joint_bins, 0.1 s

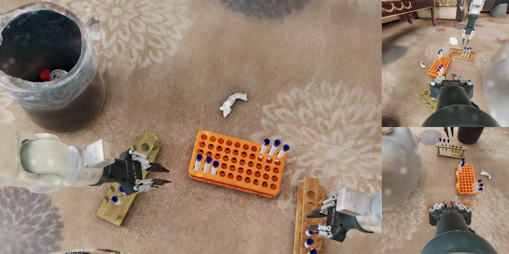R joints -39 41 -20 87 -9 -13 -59, 364 -202 154, -2 38 -92, 100 7 1, 24. L joints -6 -29 96 -102 -53 -5 -2, 353 128 206, 33 -63 -71, -89 -46 -1, 24. Camera 87 -15 1212, 36 12 -92, 31 -95 0

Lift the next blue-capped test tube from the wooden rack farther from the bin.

128 127 128 128 128 128 128 64 128 128 128 128 128 128 128 63
